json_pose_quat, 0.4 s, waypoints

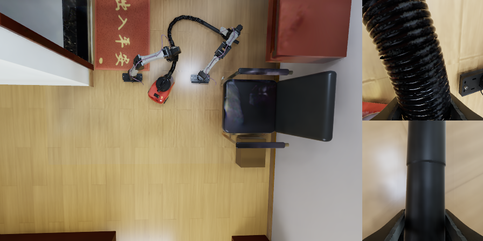R 448 -574 55, 40 38 -83, 87 -43 22, 34. L 149 -84 192, 3 -31 -95, -8 -95 31, 37. Camera -316 -47 1911, -7 -6 -100, 1 -100 6
{"right": {"position": [0.448, -0.574, 0.055], "rotation": [0.048, -0.797, -0.531, -0.284], "gripper": 0.034}, "left": {"position": [0.149, -0.084, 0.192], "rotation": [0.156, 0.987, -0.037, 0.022], "gripper": 0.037}}

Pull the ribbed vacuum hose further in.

{"right": {"position": [0.437, -0.588, 0.039], "rotation": [0.063, -0.815, -0.495, -0.294], "gripper": 0.000}, "left": {"position": [0.231, -0.051, 0.194], "rotation": [0.142, 0.988, 0.037, 0.051], "gripper": 0.000}}
